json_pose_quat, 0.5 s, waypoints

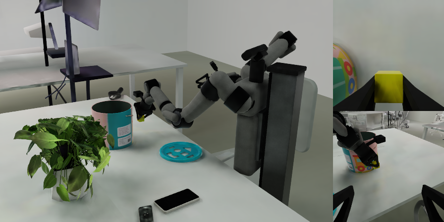R 402 -224 254, 78 61 -15, 62 -79 -1, 89. L 608 18 92, 49 -17 -86, -38 -93 -3, 29. Camera -660 1527 845, 55 -76 -34, -81 -59 0
{"right": {"position": [0.402, -0.224, 0.254], "rotation": [0.216, -0.716, -0.246, -0.616], "gripper": 0.089}, "left": {"position": [0.608, 0.018, 0.092], "rotation": [0.037, 0.945, -0.188, 0.264], "gripper": 0.029}}

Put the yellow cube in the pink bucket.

{"right": {"rotation": [0.217, -0.717, -0.246, -0.615]}, "left": {"position": [0.632, 0.061, 0.238], "rotation": [0.010, 0.905, -0.243, 0.348], "gripper": 0.018}}
